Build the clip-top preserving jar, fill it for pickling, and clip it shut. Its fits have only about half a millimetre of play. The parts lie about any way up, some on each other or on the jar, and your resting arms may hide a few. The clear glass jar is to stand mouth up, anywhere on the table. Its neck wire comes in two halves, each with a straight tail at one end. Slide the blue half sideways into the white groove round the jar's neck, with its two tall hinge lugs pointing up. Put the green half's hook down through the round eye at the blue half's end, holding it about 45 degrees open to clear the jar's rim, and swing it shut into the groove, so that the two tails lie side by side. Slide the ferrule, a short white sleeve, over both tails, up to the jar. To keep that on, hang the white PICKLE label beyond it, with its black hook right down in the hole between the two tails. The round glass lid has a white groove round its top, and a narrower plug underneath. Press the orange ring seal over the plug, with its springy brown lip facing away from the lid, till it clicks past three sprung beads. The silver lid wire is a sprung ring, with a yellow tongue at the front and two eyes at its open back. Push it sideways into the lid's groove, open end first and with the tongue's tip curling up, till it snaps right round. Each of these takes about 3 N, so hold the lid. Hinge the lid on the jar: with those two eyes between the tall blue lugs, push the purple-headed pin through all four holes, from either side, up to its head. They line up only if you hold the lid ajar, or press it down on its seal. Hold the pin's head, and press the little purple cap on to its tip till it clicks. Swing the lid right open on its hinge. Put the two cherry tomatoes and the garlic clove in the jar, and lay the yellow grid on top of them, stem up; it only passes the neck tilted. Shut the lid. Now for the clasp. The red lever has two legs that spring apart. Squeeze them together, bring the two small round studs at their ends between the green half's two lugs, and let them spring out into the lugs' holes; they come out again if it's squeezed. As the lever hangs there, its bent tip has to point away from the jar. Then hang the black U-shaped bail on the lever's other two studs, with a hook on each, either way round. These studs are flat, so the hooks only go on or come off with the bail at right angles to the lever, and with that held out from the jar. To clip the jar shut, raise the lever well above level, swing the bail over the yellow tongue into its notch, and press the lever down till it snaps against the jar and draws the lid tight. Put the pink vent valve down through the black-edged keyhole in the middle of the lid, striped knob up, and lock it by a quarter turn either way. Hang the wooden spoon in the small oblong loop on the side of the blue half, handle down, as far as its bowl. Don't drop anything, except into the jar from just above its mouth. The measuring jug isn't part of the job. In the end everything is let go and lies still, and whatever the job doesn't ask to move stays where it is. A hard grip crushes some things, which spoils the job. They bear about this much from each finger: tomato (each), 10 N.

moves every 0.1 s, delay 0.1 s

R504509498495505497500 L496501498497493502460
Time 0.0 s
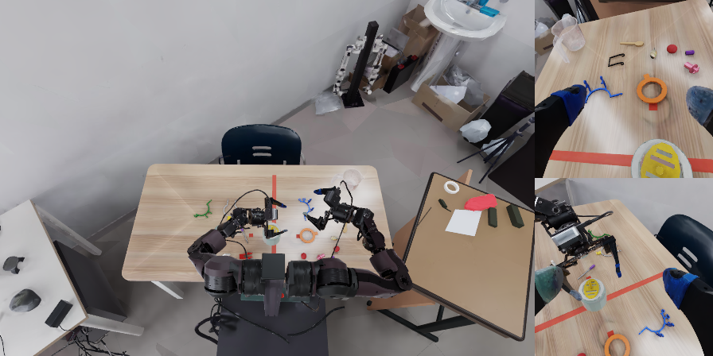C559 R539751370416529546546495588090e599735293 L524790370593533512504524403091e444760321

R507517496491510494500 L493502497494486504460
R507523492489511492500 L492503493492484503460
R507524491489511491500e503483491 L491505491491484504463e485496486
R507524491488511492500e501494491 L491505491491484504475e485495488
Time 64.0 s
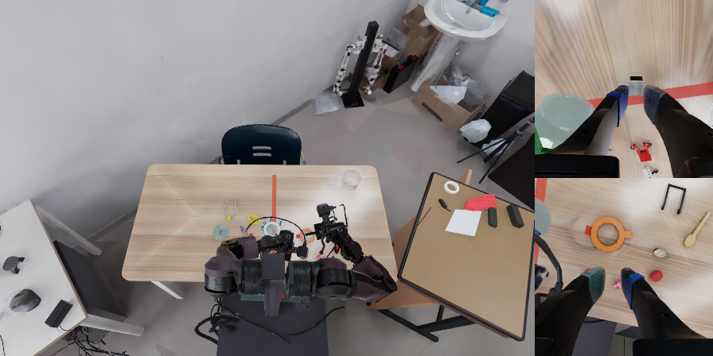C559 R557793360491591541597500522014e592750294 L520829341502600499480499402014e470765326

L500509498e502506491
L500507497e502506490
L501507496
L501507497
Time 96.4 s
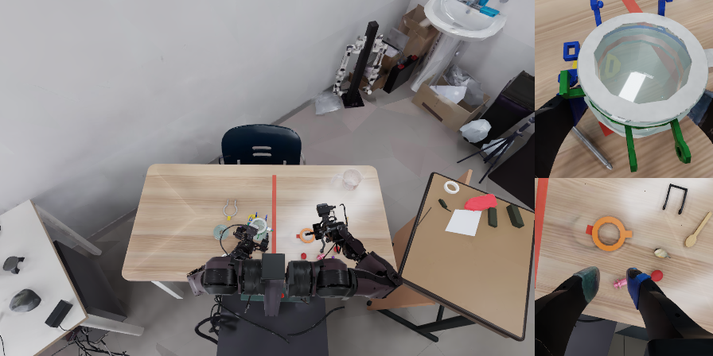C559 R556792360490591541597500523024e596745296 L493826373536549579591501458083e444767302

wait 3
L504499500500501500490
L507498499500503500490
L518498498500508500490
L526499496500511500490
L526499495500510499490
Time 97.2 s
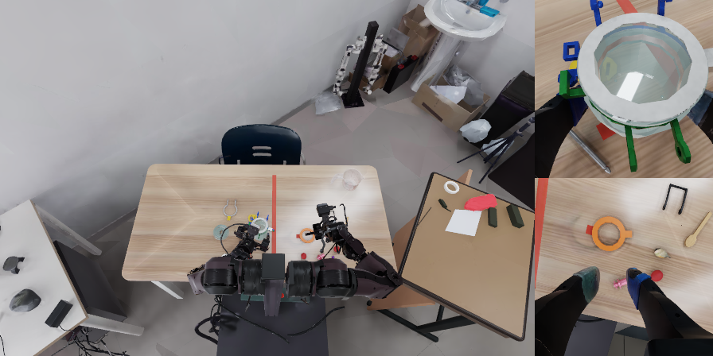C559 R556792360490591541597500523024e596745296 L497826373541550576588502452083e444767303

L523499496500509499490
L519499498500508499490
L518499498500507499490
L516499497500506499490
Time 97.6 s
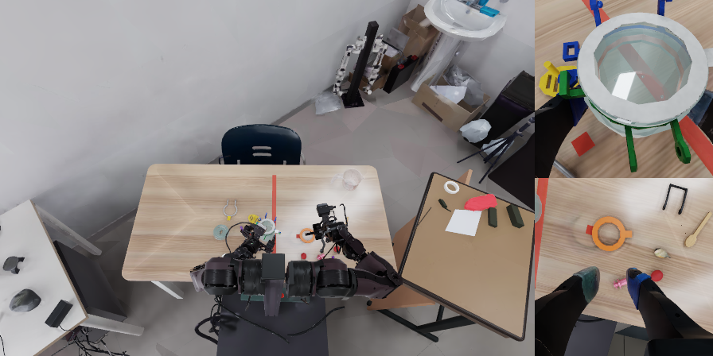C559 R556792360490591541597500523024e596745296 L503826372548550572583502444083e446768306

L514499497500505499490
L513499498500505499490
L510499498500504499490
L510500497500504499490
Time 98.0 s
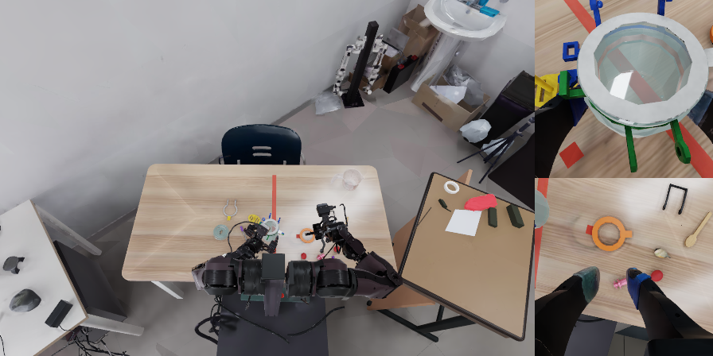C559 R556792360490591541597500523024e596745296 L507826371551550570580501440083e447768307

L511500497501505499490
L511500497501504500490
L507501497
L505500497
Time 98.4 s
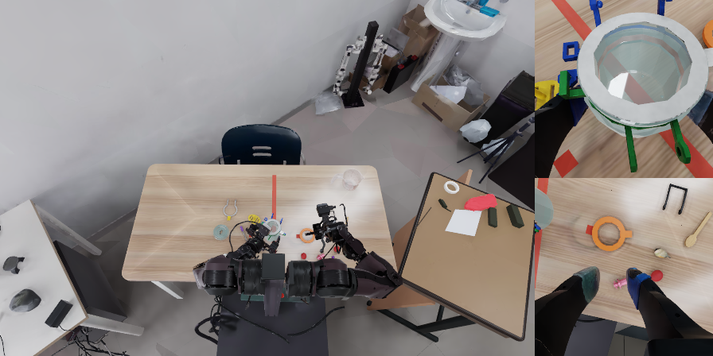C559 R556792360490591541597500523024e596745296 L509826371553550569578502438083e448768308

L504500498
L504501498
L504500498
L503501498
L502500498
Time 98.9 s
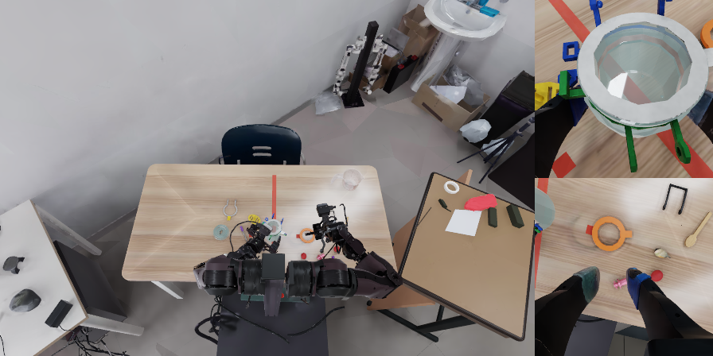C559 R556792360490591541597500523024e596745296 L509826371554549568578502437083e448768308

L502500498
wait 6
L500500500499500500514
L499500500499500500508
L499501500500500500507
L498500502
